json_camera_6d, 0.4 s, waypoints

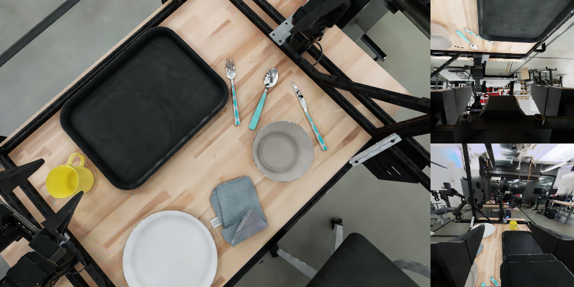R 91 -202 348, -73 69 -3, -69 -73 5, 80. L -260 61 384, 50 -62 60, -81 -59 5, 80. Camera 701, -1 -12 -99
{"right": {"position": [0.091, -0.202, 0.348], "rotation": [-0.010, -0.057, -0.998, -0.686, -0.726, 0.049], "gripper": 0.080}, "left": {"position": [-0.260, 0.061, 0.384], "rotation": [-0.322, 0.512, 0.797, -0.806, -0.590, 0.053], "gripper": 0.080}}

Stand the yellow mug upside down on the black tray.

{"right": {"position": [0.091, -0.202, 0.348], "rotation": [-0.010, -0.057, -0.998, -0.687, -0.725, 0.049], "gripper": 0.080}, "left": {"position": [-0.295, 0.019, 0.473], "rotation": [-0.398, 0.842, 0.363, -0.898, -0.439, 0.035], "gripper": 0.080}}
